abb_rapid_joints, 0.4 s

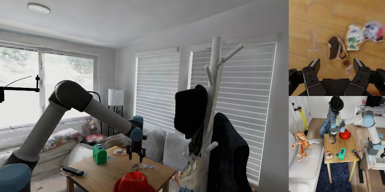R joints -193 -60 95 -124 -90 -35, 647 -8 61, -1 1 -100, 38 -93 -1, 68. Camera -48 -754 608, 71 70 -10, 71 -70 5
MoveAbsJ [-192.7,-60.1,94.6,-123.9,-89.7,-35.0], vmax, fine, tool0;
g_MoveTo 67.5;

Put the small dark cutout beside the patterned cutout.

MoveAbsJ [-192.6,-58.8,96.1,-127.1,-90.1,-34.3], vmax, fine, tool0;
g_MoveTo 67.7;
